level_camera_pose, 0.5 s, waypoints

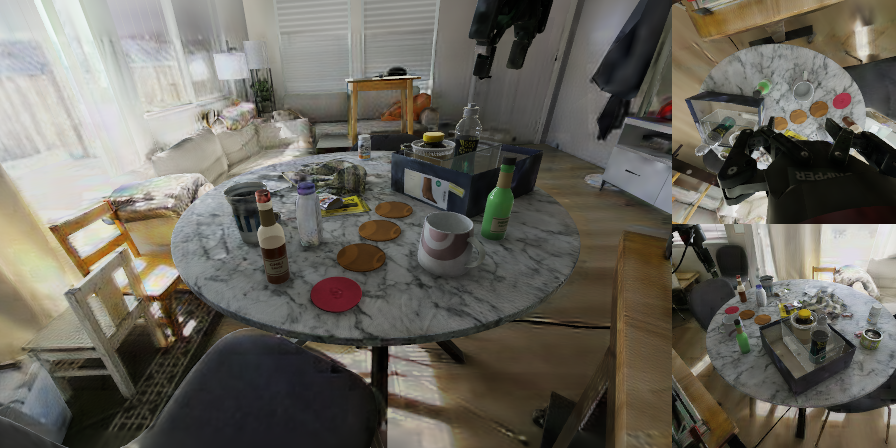R 235 24 485, -4 99 15, -80 6 -60, 88. Camera 352, -3 47 88, 100 5 0
R559506371496599515420506440088

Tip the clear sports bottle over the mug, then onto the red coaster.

R575513396477597493403477493088
